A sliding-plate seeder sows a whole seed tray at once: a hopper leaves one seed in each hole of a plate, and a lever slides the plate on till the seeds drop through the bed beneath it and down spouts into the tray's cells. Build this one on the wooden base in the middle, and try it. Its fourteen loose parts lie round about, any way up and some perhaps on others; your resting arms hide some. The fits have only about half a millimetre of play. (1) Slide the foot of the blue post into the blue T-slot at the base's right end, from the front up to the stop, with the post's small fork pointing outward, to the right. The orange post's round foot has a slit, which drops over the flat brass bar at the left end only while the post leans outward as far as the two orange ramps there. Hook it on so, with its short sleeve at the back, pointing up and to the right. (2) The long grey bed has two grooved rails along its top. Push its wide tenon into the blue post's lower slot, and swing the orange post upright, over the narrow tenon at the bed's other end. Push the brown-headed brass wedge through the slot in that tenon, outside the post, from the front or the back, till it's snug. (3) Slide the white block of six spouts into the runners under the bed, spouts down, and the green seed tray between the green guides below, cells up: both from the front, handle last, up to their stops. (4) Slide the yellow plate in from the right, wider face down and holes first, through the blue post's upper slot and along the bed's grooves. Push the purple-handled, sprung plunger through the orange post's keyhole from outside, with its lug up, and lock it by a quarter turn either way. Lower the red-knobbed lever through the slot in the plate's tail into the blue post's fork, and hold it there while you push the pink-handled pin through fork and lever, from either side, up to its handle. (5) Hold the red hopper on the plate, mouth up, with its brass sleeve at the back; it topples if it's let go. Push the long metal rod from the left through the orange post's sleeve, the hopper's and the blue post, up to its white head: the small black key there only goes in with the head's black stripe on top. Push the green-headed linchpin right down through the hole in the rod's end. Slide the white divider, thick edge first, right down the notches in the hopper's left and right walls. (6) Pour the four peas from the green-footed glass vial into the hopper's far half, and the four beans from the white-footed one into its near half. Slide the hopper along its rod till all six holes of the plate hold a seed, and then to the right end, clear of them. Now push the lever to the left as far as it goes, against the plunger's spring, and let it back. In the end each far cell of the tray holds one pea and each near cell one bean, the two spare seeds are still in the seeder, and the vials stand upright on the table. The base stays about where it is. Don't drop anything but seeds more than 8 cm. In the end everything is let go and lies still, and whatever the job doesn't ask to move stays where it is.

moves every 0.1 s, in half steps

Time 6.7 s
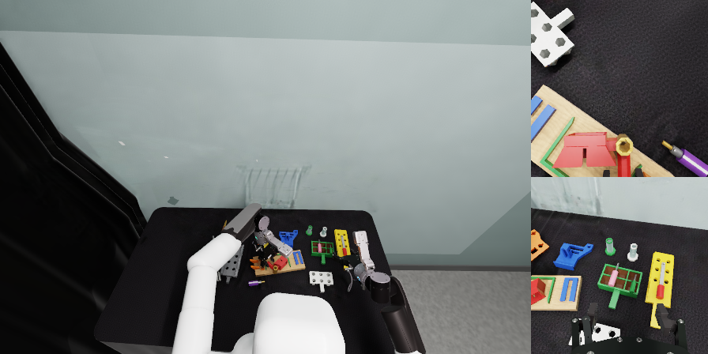C546 R585748387485559579598500518068e620740265 L511787392523594476430499429030e459695344

L501518494e504496500
L502514496e504492502
L498510498
L500512498
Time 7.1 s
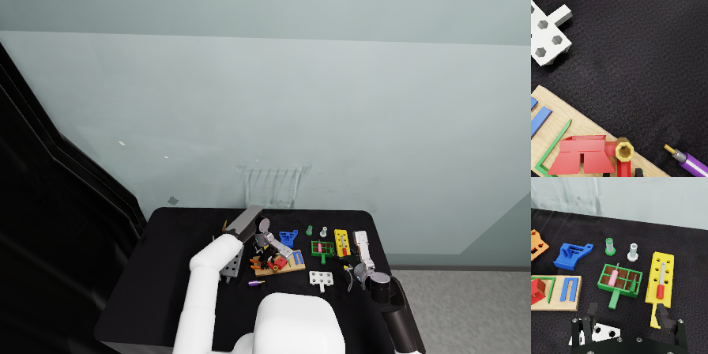C546 R585748387485559579598500518068e620740265 L512789391523594476430499429030e460696344

L502512496
L502510496500500500470
L500504498500500500470
L498504498500500500482
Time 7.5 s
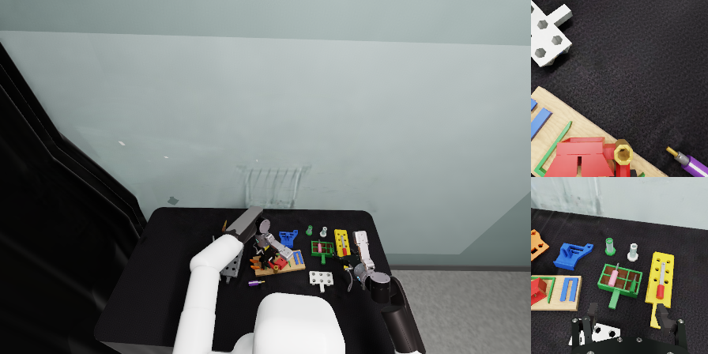C546 R585748387485559579598500518068e620740265 L512790391523594476430499429016e460696344

L498502498500500500485
L496502498500500500485
L496502498500500500485
L496502498
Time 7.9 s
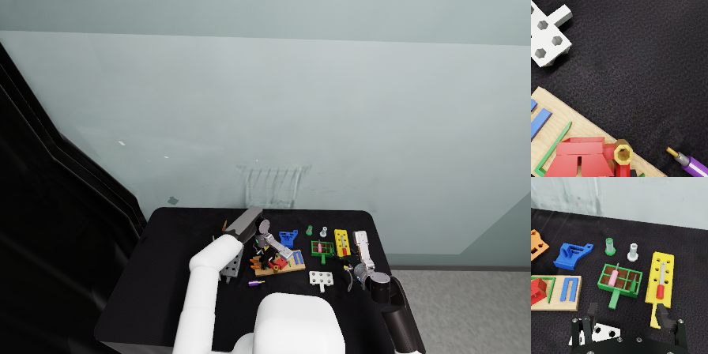C546 R585748387485559579598500518068e620740265 L512790391524594476430500429016e460696344

hold
hold
hold
R482498496493490509500 L498476500
R463494493484482518500 L500452500
